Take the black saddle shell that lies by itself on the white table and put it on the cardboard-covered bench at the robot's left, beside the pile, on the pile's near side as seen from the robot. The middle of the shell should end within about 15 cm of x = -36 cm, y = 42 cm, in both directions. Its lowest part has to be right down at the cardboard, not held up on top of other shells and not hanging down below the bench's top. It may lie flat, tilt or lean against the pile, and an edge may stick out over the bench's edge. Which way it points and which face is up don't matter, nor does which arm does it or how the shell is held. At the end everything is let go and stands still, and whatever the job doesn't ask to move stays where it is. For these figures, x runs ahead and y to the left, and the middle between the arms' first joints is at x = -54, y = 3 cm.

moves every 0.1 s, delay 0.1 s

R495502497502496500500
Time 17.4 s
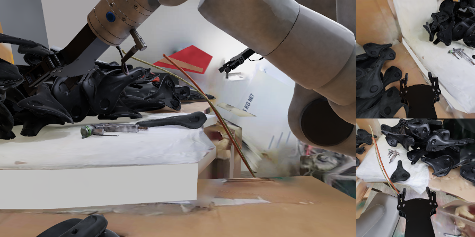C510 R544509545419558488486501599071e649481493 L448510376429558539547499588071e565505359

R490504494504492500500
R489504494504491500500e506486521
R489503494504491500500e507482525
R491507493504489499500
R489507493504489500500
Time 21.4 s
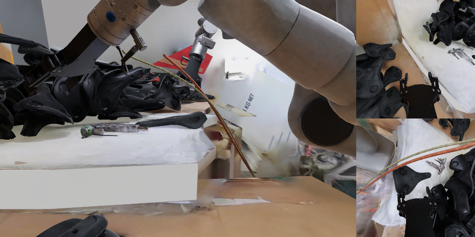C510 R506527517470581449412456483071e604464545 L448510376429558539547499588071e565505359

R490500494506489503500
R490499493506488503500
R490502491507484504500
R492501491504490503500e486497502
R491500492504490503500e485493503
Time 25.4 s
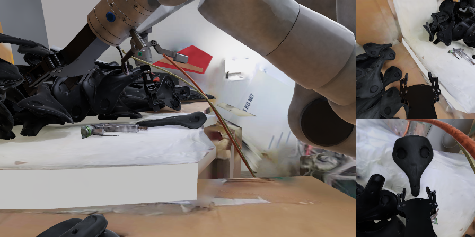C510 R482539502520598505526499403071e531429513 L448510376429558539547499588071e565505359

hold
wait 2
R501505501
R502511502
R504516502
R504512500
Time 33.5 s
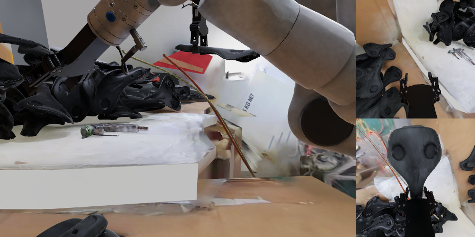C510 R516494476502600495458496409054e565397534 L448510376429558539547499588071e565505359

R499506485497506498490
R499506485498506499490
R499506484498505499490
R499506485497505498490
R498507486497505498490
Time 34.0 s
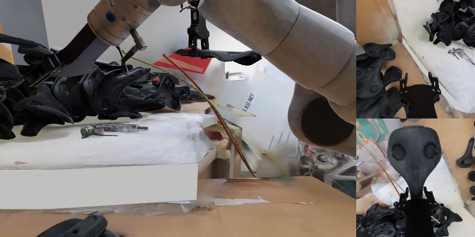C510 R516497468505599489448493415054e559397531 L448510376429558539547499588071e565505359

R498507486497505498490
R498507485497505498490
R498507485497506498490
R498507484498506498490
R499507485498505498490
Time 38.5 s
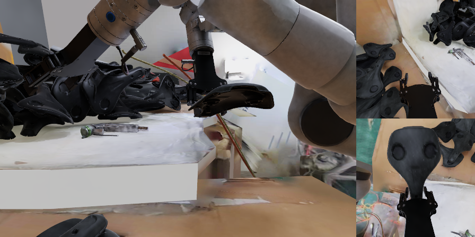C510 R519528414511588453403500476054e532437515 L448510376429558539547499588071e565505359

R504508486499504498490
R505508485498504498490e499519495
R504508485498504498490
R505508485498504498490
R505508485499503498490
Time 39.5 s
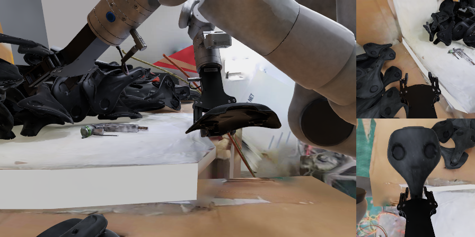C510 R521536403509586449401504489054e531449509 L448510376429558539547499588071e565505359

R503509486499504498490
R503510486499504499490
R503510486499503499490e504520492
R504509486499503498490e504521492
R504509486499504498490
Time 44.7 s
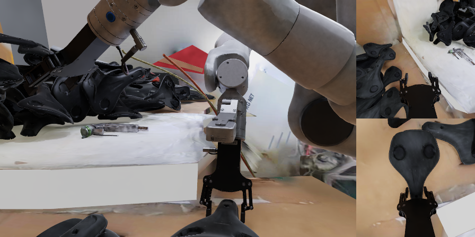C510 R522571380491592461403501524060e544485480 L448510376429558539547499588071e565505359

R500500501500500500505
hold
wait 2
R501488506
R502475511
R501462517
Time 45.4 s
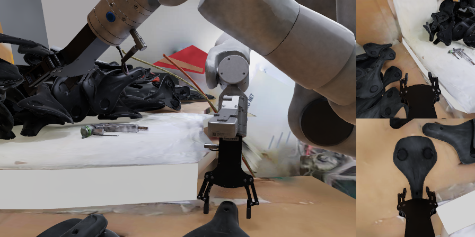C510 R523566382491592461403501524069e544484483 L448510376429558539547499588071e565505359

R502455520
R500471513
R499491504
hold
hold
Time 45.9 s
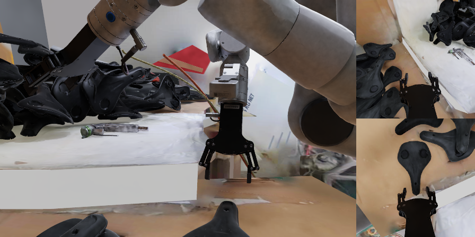C510 R524555386491592461403501524069e543483490 L448510376429558539547499588071e565505359

hold
hold
hold
hold
hold
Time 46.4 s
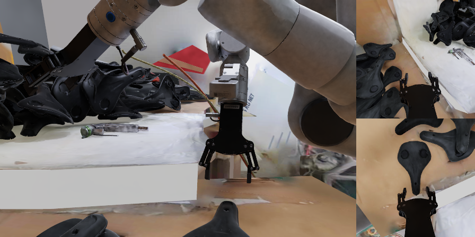C510 R524555386491592461403501524069e543483490 L448510376429558539547499588071e565505359

hold
hold
hold
hold
hold
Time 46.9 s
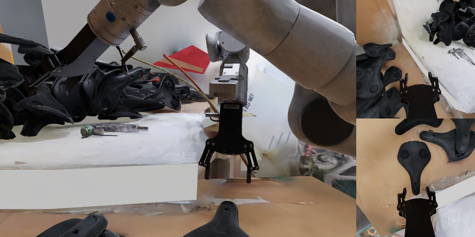C510 R523555387491592461403501524069e543483490 L448510376429558539547499588071e565505359

done
